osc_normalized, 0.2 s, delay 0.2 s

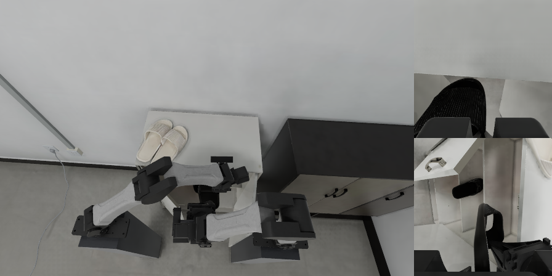R 95 -71 51, 66 12 -75, 75 -2 66, 35. L 195 -108 -32, 39 4 -92, 6 -100 -2, 3. Camera -112 -47 908, 52 1 -85, 5 -100 2

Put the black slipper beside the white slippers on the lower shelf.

[0.003, 0.003, -0.003, 0.002, 0.003, 0.003, -0.03, 0.000, 0.000, 0.000, 0.000, 0.000, 0.000, 1.00]
